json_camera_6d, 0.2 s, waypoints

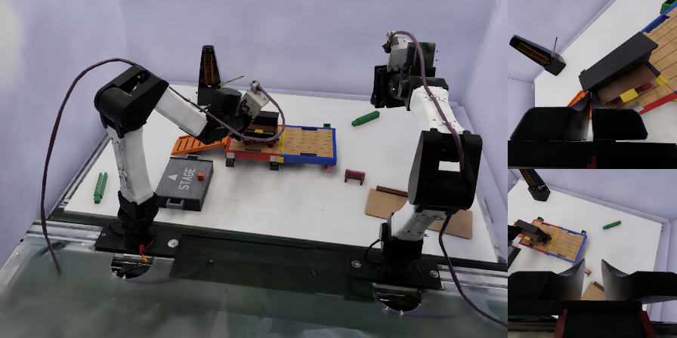R 323 -182 1175, -20 -24 95, 98 -14 17, 33. L -37 -134 1341, 37 -29 88, 73 68 -9, 0. Camera 863, 0 -77 -63
{"right": {"position": [0.323, -0.182, 1.175], "rotation": [-0.088, -0.961, -0.263, 0.976, -0.137, 0.171], "gripper": 0.033}, "left": {"position": [-0.037, -0.134, 1.341], "rotation": [0.575, -0.674, -0.463, 0.727, 0.681, -0.089], "gripper": 0.000}}

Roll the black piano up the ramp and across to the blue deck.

{"right": {"position": [0.323, -0.182, 1.175], "rotation": [-0.088, -0.961, -0.262, 0.976, -0.136, 0.172], "gripper": 0.034}, "left": {"position": [-0.012, -0.136, 1.345], "rotation": [0.574, -0.687, -0.446, 0.743, 0.666, -0.069], "gripper": 0.000}}
